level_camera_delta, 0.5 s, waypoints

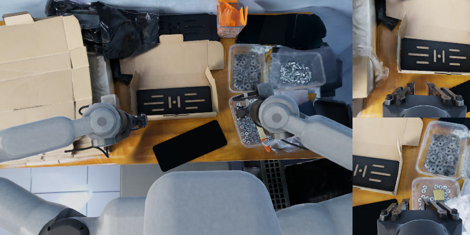R 209 1125 274, -15 95 27, 97 8 24, 27. L -108 1118 234, 25 94 24, 96 -28 8, 26. Camera 1241, 0 98 21, 100 0 0

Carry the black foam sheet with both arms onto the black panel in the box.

R461542464478484485499 L535562422477476520499
